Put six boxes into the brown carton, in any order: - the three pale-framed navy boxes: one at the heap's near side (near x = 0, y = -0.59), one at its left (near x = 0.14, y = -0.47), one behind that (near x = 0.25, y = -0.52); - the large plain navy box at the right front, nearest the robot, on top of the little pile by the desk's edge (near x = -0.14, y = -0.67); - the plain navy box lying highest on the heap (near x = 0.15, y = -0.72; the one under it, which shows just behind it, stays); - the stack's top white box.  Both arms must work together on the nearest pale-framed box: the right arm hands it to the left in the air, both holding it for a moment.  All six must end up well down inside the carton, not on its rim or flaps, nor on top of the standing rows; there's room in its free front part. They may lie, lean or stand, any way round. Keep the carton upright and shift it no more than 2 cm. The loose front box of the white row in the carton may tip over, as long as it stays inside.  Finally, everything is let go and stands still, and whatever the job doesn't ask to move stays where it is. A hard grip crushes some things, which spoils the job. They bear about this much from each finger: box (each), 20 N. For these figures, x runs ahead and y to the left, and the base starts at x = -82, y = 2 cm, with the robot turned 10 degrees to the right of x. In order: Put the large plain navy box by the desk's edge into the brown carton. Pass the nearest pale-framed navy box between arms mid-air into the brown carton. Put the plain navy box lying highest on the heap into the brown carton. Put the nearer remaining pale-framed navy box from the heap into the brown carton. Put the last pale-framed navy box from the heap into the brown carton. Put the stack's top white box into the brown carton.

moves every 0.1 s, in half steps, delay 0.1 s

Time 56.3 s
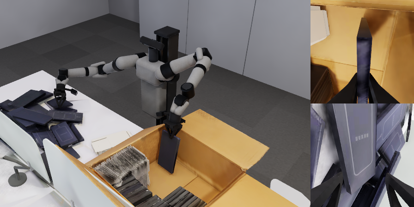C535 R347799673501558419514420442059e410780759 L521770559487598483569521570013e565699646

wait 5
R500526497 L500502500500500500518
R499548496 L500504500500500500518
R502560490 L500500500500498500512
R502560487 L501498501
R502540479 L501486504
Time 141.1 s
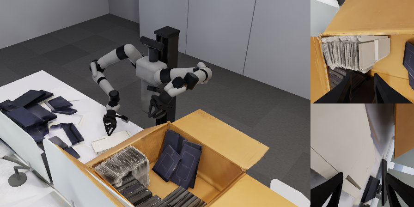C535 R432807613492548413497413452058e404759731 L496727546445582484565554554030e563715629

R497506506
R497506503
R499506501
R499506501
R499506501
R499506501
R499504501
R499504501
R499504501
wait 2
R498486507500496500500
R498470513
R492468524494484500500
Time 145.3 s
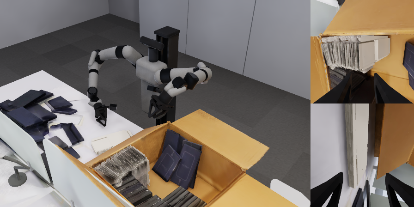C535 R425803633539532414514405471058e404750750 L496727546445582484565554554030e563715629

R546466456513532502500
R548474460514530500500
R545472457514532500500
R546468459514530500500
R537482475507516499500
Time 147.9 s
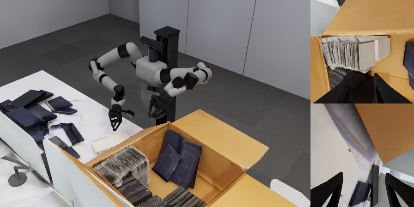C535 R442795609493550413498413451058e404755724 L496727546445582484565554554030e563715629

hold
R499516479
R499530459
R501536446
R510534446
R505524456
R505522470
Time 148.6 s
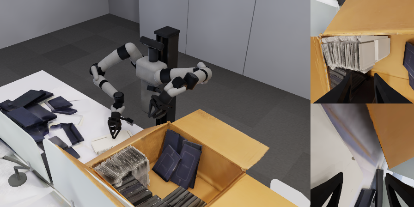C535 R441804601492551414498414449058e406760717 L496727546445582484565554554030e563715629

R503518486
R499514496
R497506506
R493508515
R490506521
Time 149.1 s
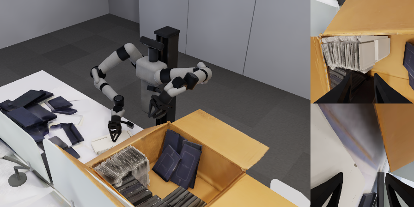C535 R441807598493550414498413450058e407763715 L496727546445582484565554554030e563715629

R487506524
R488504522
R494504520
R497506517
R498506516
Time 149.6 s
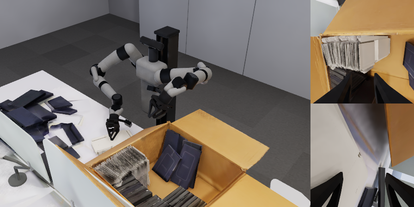C535 R437807603492549413498413451058e406762719 L496727546445582484565554554030e563715629

R497506517
R495508518
R498508516
R501508510
R504508507
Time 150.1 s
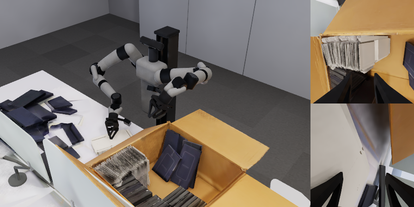C535 R436807605492549413498413451058e405761722 L496727546445582484565554554030e563715629

R504506504
R504508504
R504506504
R504506504
R503506503
R501504501
R501504501
hold
R501504501
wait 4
R497502508
R493504515
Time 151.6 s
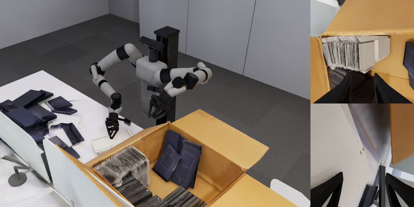C535 R437807606493549413498413451058e405761723 L496727546445582484565554554030e563715629

R487504518
R484504518
R484504518
R486504517
R489500508
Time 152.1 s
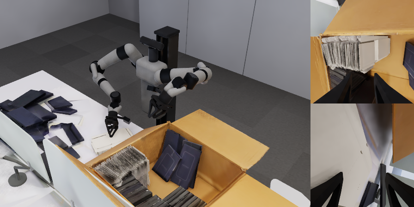C535 R435807610494548413498412452058e404759727 L496727546445582484565554554030e563715629

R491494505
R493480510500498500500
R491470514497496500500
R484468527492484500500
R479474539486474500500
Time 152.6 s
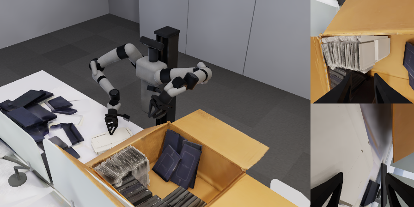C535 R436806614499549413499413451058e404756732 L496727546445582484565554554030e563715629

R461482549484472501500
R457482544483472502500
R461488523489484503500
R464492520490488504500
R474486519487482501500
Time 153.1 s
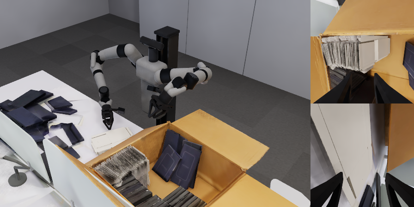C535 R433804626522541412507409459058e404749745 L496727546445582484565554554030e563715629

R468490522489482503500
R467492509493492504500
R480492505491492503500
R483490505490490501500e500514511
R476494507493492501500e500516514
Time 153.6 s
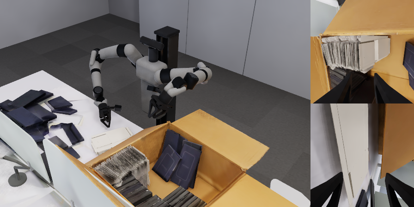C535 R431803631534535413511406467058e404747748 L496727546445582484565554554030e563715629

R479498509494494503500
R483500508494494503500
R477494505494494503500
R479492504493494501500
R482492498494498503500e498514507
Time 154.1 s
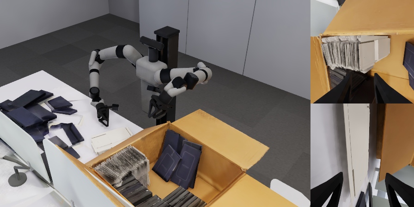C535 R429804634541533415513405470058e404749750 L496727546445582484565554554030e563715629

R485494495e498514507
R493494496
R496494496
R494492494
R494492494
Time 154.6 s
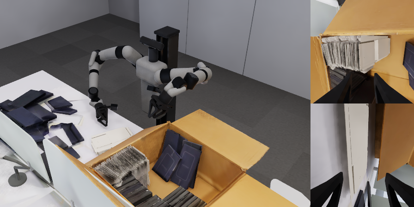C535 R427804635542531415513405472058e404751751 L496727546445582484565554554030e563715629

R494494494
R494496494
R496498496
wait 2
R507518487
R516536476
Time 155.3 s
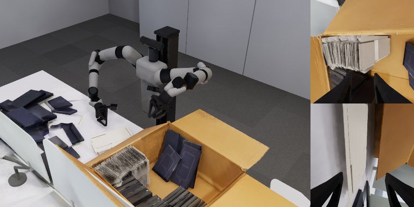C535 R427804634541531414514405472058e404752750 L496727546445582484565554554030e563715629

R520536469
R522530471
R518514469e502546487
R516508471e503544489
R519504476
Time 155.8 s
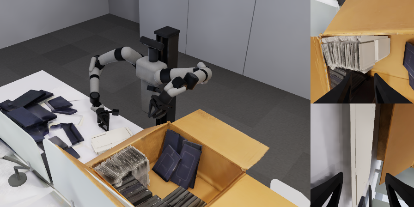C535 R430809627541532414515405472058e404759746 L496727546445582484565554554030e563715629

R520502478
R513502488493498496460
R504502499489500494460
R496502504487502493460
R496498504489500494480e507534513
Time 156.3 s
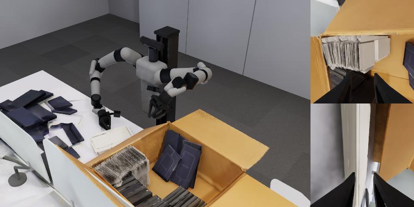C535 R433809624542527413513404477016e404764744 L496727546445582484565554554030e563715629

R496500501493500496500e507528510
R507506504
R513506505
R510506504
R510506504
R508504503
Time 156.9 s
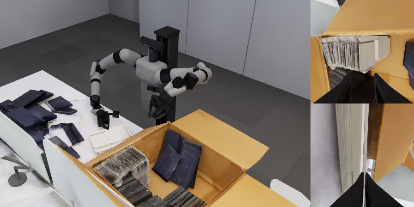C535 R431807624542522412511402481002e405768745 L496727546445582484565554554030e563715629

R504498502
R503494500
R498478504
R496464510
R490446513e497478528
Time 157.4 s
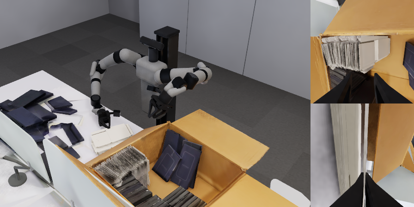C535 R432805624543520412510402482002e405767746 L496727546445582484565554554030e563715629

R484440515e498474532
R484464510
R490496507
R494502500
R492502500
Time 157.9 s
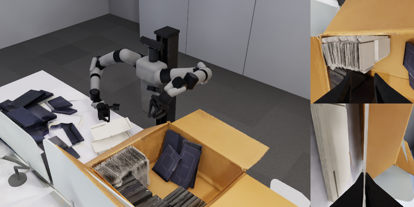C535 R432796627543521412509402482002e404762750 L496727546445582484565554554030e563715629

R493502498
R493502498
R493502498
R494500500
R497500500
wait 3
R488476487501504499500 L474500516497504508515
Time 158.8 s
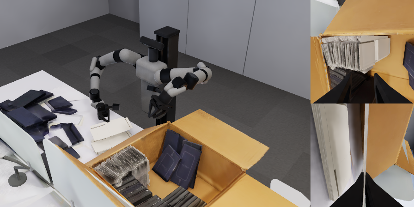C535 R432796627543521412510402481002e404762750 L496727546445582484565554554030e563714629

R478452477502508496500 L448500533494506517515
R471432470499508496500 L435494545493510518509
R474434470500508494500 L438480545491510520500
R474438467502510493500 L438484545490510521500
R472438465502512493500 L440498547492508521500
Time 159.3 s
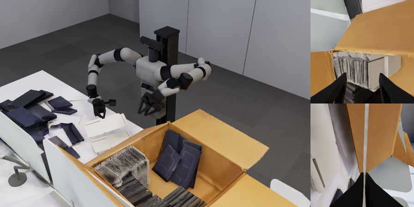C535 R425785622538521410503402478002e403758749 L483727554434573484559565548044e565710634

R474438464502512493500 L440502547494508520500
R471440464502512493500 L441502545495508518500
R468442461502512493500 L441500543493508518500
R468444461502512493500 L441502543493508518500
R468444461500512492500 L443508541495506518500
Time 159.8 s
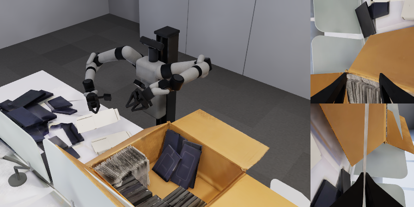C535 R417770613530522407494403476002e402753745 L468728565421559486550576540044e566708637

R467446460500512492500 L441510540494506520500
R465448458503512492500 L438510540494508520500
R468448458503512492500 L438514540495508518500
R467446457500512492500e497506462 L437514535494508520500
R467448457500512492500e498508460 L434516535494508520500
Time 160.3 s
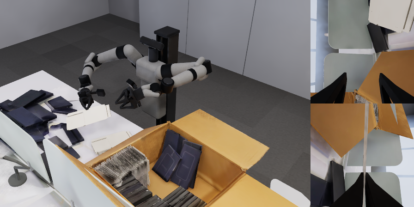C535 R408757604521522405484405475002e401751738 L453730575412545488539586533044e565711634

R466456455502510490500 L433518528497508520500
R466458453503508492500 L432520524497508520500
R461456451502510493500 L429522516498506516500
R467460454500508494500 L432522513500506511500
R484476469 L455514510503506509500e471576464
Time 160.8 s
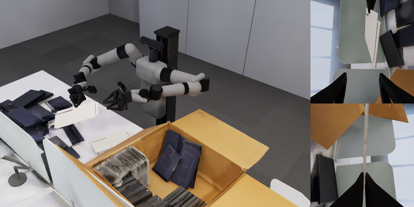C535 R397746593513523404476406474002e401751728 L436734580406532491529592526044e562729622

R497490486 L462508506503504506500e471546478
R504500493 L465500498
R503500494 L462492503
R503500497 L472500502
R503500497 L477506500
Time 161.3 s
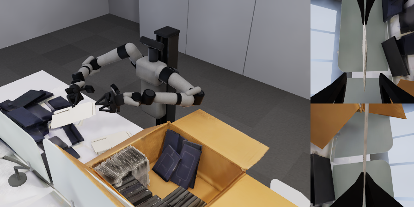C535 R395744590512523403474407475002e401751724 L427737581405529493526593527044e555744615

R503500497 L482504498
L482502501
L483502500
L484504501
L484504498
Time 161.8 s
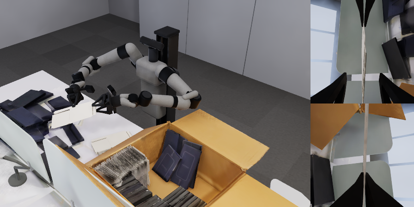C535 R396743590512523403474407475002e401751724 L423738581405529494526593527044e551748614

L487504498
L493502498
L497500500
hold
hold
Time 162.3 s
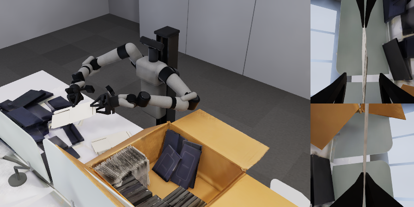C535 R396743590512523403474407475002e401751724 L421739581404529494526593527044e549749613

hold
hold
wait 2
L500504500499500501462
L501504501499500501462
L500502503500500500476
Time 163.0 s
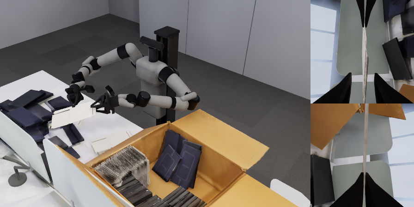C535 R396743590512523403474407475002e401751724 L421739580405529493526593527021e549749613

hold
R501504501
R503504500
hold
hold
R501502501500500500540
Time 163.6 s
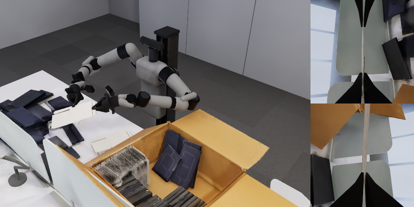C535 R396743590512522403474407475002e401751724 L421739580405530493527593527003e549749613

R500502503500500500540
R498498513500500500540 L501502501
R498494524500500500526 L503502500
R492492544500500500514 L514496495
R485492559500502500505 L524490491
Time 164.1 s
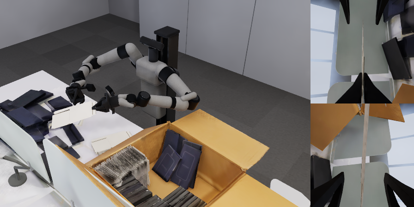C535 R397742593513523404475407475057e401750726 L421739580405530493527592527003e549748613

R484496541 L540480484
R487500515 L551476481
R496502501 L561476474
R496502501 L563478473
R496502501 L566480470
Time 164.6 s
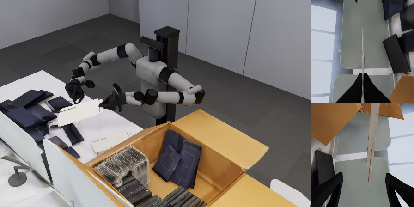C535 R395741599512524404475407474059e400748733 L432733577405529494527593527003e557740617

L567478472
L567478472
L564476472
L566474473
L566476473
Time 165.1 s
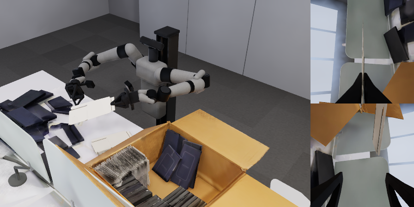C535 R395741599512523403475407474059e400748733 L448726571405529494527593527003e564723625

L566472476
L565464479
L565468479499498499500
L565472479500496494500
L567474480502496490500
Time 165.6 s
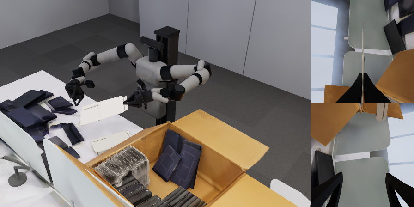C535 R395741599512523403475407475059e400748733 L464720564405530492527592528003e565712632

L567472480500494489500
L567476480500492486500
L567478480502492482500
L570478480502492482500
L570478480503492483500
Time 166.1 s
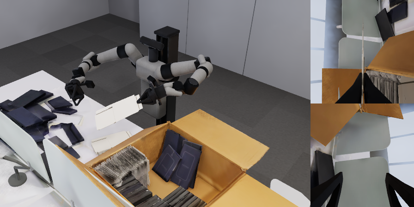C535 R395741599512523403475407475059e400748733 L481715559410542488537587532003e566707638

L570482480503490483500
L568484482503490483500
L568486482503492483500
L570486480503492483500
L568492479503490483500
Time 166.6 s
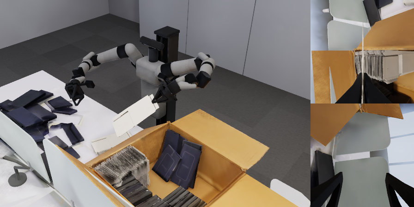C535 R395741599512523403475407475059e400748733 L499712553420557482547579540003e566705640

L565494479503492483500
L568500479503492483500
L567504477505492485500
L567514477506492483500
L564518477506492483500
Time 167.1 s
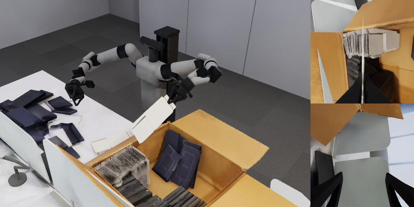C535 R395741599512523403475407475059e400748733 L517710549431569478555570545003e565706638

L564528477506490483500
L563534476505490482500
L561542477505490482500
L554548478505492482500
L548556481505492482500
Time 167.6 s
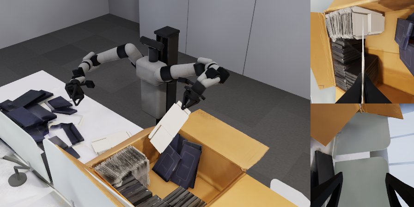C535 R395741599512523403475407475059e400748733 L532715543444579475560560553003e564710633

L540562481505492482500
L534566484505492482500
L529568484505490482500
L520568486503490480500e486484505
L513568488502492482500e483482505
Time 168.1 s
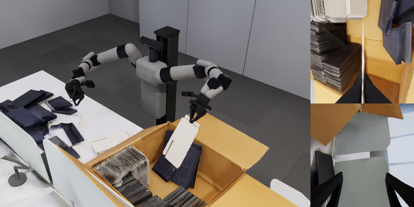C535 R395741599512523403475407475059e400748733 L541731538459588475564547561003e563711632

L510570490503492480500
L506572492505492482500
L500572494503494486500
L499570493502496490500
L499544496
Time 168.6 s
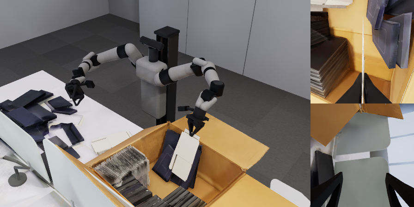C535 R395741599512523403475407475059e400748733 L542749536473593475566537566003e561708633

L497536497
L496538496
L494540497
L499526499
L500524497
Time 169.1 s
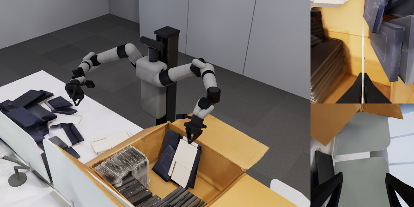C535 R395741599512523403475407475059e400748733 L541758535474593475566535566003e560708632

L497520497
L496522498
L499522499
L499520499
L499520499
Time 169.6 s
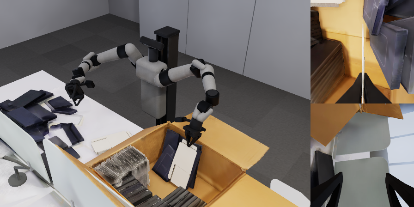C535 R395741599512523403475407475059e400748733 L540762535474593475566536566003e560709632

L500522500
L501518499
L501512499
L500508500
L501506501
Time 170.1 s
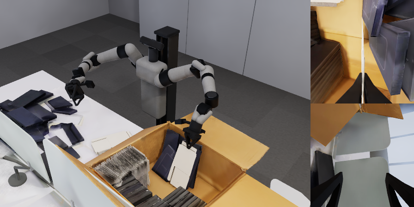C535 R395741599512523403475407475059e400748733 L540765534475594475566535566003e560709631

L500504500
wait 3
L500502500500498500528
L500502500500500500528
L500502500500500500517
hold
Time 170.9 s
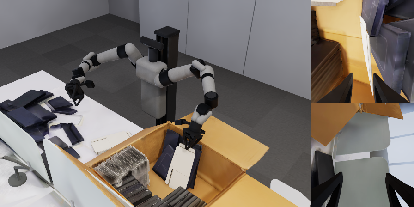C535 R395741599512523403475407475059e400748733 L540765534475594475566535567028e560709631

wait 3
L501498501
L501494501
L506480506
L510468510
L505450514500502503500
L497436514497504506500
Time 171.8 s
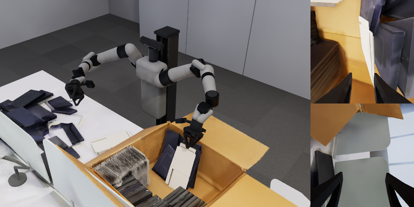C535 R395741599512523403475407475059e400748733 L541762536475594476566535567030e560709632

L481440515495506513500
L467446515495510518500
L454452516495512521500
L446454516495514524500
L442454514494514525500
